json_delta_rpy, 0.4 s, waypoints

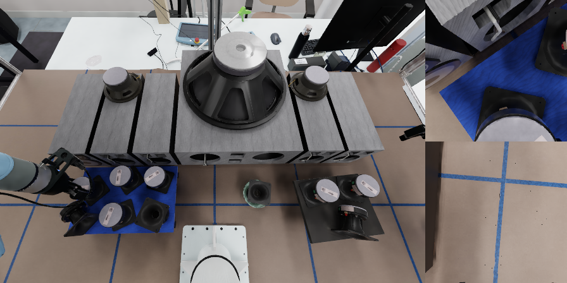R 443 -808 186, 0 -3 -100, 7 -100 3, 88. L 256 489 161, 0 0 -100, -52 -85 0, 81. Camera 165 11 811, 39 -1 -92, -1 -100 1

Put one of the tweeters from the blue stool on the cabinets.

{"left": {"position": {"x": -3.1, "y": 5.4, "z": 13.7}, "grip": 0.47}}
